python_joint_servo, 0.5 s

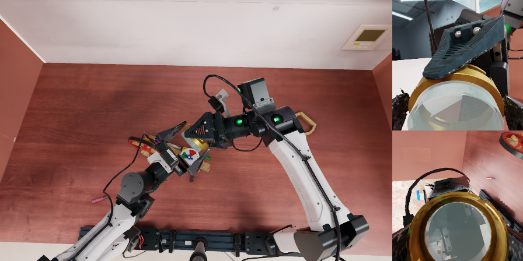R joints 23 93 95 -61 -65 32, 262 31 353, -16 92 -36, 8 -35 -93, 79. L joints -32 57 22 53 16 1, 260 33 354, 63 -71 32, -72 -68 -9, 92. Camera 47 17 934, 38 2 -93, 4 -100 -1
right.servo_j([0.396, 1.615, 1.649, -1.065, -1.136, 0.558])
right.gripper.move(0.079)
left.servo_j([-0.550, 0.988, 0.386, 0.925, 0.272, 0.016])
left.gripper.move(0.092)

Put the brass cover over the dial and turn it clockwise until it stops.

right.gripper.move(0.038)
left.servo_j([-0.551, 0.989, 0.386, 0.925, 0.270, 0.018])
left.gripper.move(0.050)
